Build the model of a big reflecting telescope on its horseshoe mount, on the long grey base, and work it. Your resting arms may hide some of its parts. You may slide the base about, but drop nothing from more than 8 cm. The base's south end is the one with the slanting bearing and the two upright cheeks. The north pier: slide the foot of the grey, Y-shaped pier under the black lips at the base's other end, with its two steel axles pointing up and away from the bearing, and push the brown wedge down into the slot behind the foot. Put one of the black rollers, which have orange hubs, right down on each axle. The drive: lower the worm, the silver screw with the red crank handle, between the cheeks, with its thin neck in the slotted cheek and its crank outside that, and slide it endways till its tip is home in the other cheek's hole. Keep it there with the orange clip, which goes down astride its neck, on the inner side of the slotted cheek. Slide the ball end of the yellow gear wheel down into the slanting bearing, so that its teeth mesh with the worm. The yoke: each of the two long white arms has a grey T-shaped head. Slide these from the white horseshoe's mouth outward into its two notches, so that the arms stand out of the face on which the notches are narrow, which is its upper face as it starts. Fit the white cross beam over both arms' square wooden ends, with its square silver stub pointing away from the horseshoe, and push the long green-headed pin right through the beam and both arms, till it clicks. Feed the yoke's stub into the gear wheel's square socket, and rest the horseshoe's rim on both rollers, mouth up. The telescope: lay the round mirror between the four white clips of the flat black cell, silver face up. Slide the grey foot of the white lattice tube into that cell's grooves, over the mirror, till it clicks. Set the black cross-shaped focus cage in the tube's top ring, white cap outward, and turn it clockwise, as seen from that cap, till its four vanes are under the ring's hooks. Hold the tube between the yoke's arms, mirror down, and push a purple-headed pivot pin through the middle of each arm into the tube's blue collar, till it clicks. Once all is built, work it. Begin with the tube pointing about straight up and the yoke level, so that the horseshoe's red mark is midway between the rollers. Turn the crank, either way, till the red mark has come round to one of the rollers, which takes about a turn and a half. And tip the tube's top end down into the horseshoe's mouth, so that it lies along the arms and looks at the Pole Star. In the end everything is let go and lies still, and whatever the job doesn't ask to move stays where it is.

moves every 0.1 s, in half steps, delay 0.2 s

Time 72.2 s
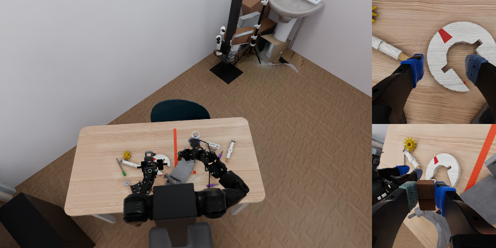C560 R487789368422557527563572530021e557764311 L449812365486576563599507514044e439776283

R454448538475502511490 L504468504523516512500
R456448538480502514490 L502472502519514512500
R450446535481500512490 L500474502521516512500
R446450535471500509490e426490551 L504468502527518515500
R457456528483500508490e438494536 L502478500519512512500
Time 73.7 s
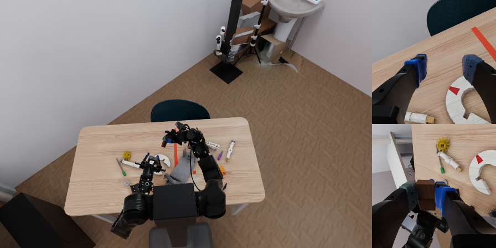C560 R470774378417555508556583502021e531765327 L453791368508518598591539485044e428770271

R496498500 L504478502529520515500
L506476505531520515500
L508476505532520517500
L510476505533520515500
L510476505533520515500
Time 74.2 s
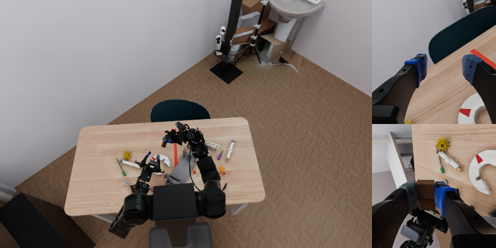C560 R470774378417555508556583502021e529766326 L455787367525495597583553481044e427770273

L509476507535520516500
L511476507535520516500
L511476507535518514500
L514474505535518514500
L516476506535520514500
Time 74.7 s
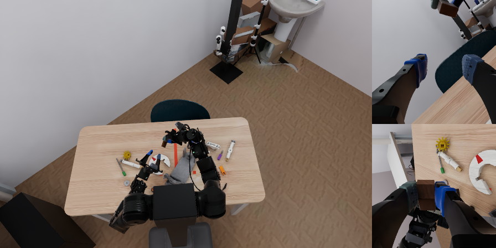C560 R470774378417555508555583501021e529766326 L458783367543473586573567484044e426770278

L517478506533520513500
L515480508531516513500
L511482507523510508500
L511484507521512508500
L514484505525514511500
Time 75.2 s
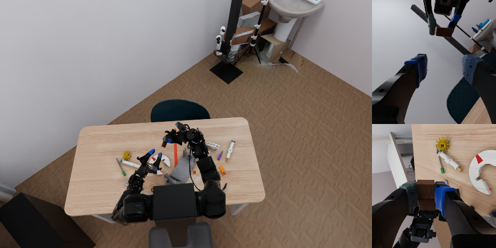C560 R470774378417555508555583501021e529766326 L461779368557460571564576492044e427771286

L511484507521510510500
L511484507517508508500
L512486503517510508500
L508490505512508505500
L503492506506504503500
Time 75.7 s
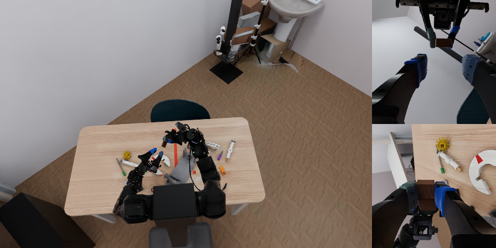C560 R470774378417555508555583501021e529766326 L463778368566454559558581498044e428771292

L502494502
L502494500
L502494500
L502496500
L502496500
L502494500
L502494500
L502496500
L502496500
L502496500
L502496500
L513488507504502498504
L523482514506504499500
L528480519506504499500
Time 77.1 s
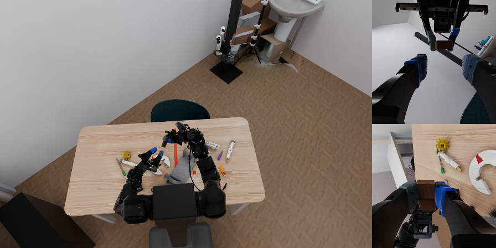C560 R470774378417555508555583501021e529766326 L464777368567454558558582499045e429771294

L520482516
L517484512
L515486510
L515486510
L515486510
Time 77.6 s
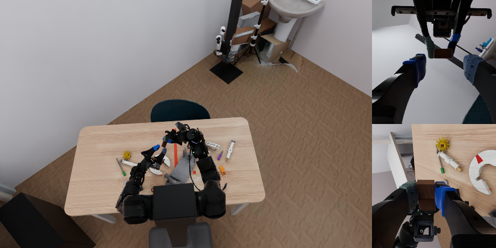C560 R470774378417555508555583501021e529766326 L468775372567453557558581499047e430772296

L513484511
L513486509
L510488505
L506492503
L504492500504502500460
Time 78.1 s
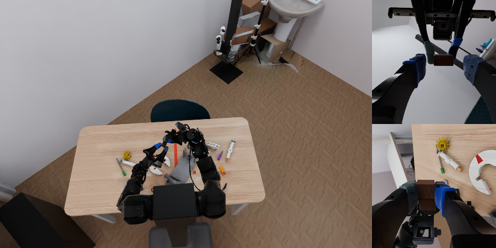C560 R470774378417555508555583501021e529766326 L470773373567452557558581499047e431772298

L504494500504502500460
L504494500504502500466
L504494500504502500479
L504494500502502500479
L504494500502502500479
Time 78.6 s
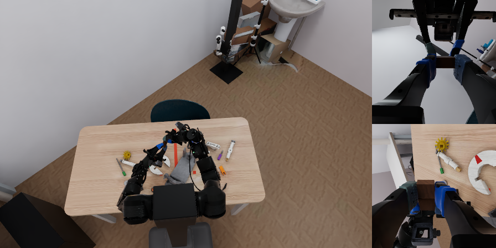C560 R470774378417556509556583501021e529766326 L470773374567452556559581500022e431772298

L504494500
L504494500
L504494500
L502496498
L502496500
L502496500
L502496500
L504496500
L504496500
L504496500
L504496500
L504496500
L504496500
R500500500500500500514 L504494500
R500500500500500500512 L504494500
R500500500500500498510 L502496500
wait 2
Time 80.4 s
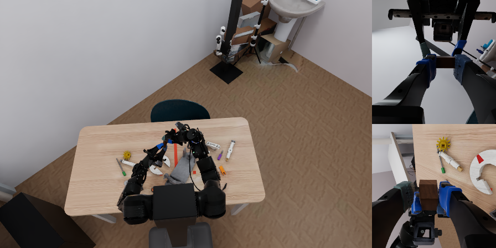C560 R470774378417555508555584501032e529766326 L470773374567452556558581500022e431772298

hold
hold
hold
R516490500
R530478497
R538474500
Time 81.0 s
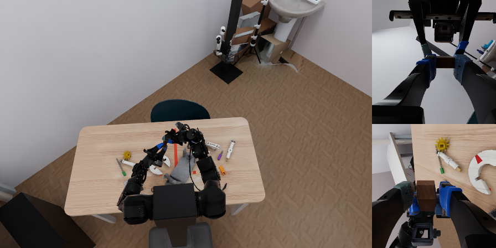C560 R470774378417555507556583501032e530766326 L471772374567452556558581500022e431772298

R538478502
R524488502
R512494503
R504498502
hold
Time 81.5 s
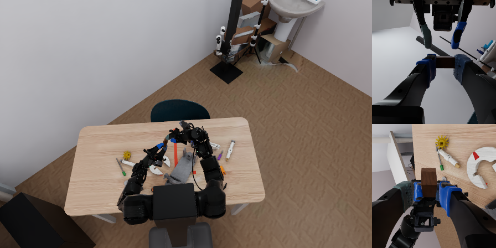C560 R476770377417556508556583502032e534765326 L471772374567452556558581500022e431771297

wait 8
R525506491507500493500 L501506492490500501490
R548512481512500485500 L500512482479500504490
R567520473516498482500 L499520472473500505490
R574524469518496480500 L499528468469498505490
R569524471516496480500 L499524470471498505490
R568526469516494480500 L501522470473498505490
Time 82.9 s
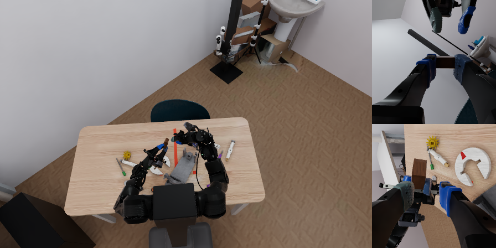C560 R486771373423562513563577511032e541766322 L471773371568461563557581488022e427771292

R570526467518492482500 L501520472473496505490
R568526467518494484500 L503520472474496503490
R568528467516494482500 L503520472474494503490
R570530465516492482500 L503520474472492503490
R570528467516494484500 L503516474474494503490
